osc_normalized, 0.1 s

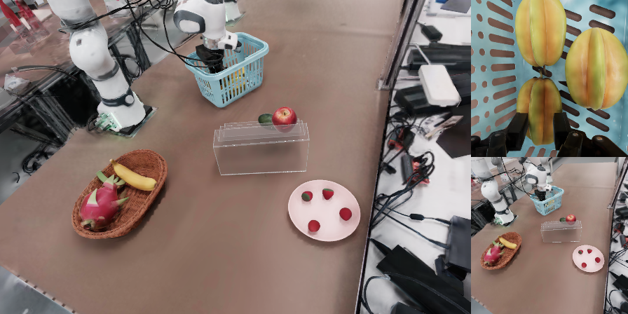R 295 287 75, -23 12 -97, 85 -46 -26, 30. Camera 881 -603 739, -36 56 -75, 91 40 -13

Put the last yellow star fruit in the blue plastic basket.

[0.000, 0.000, 0.000, 0.000, 0.000, 0.000, -0.09]
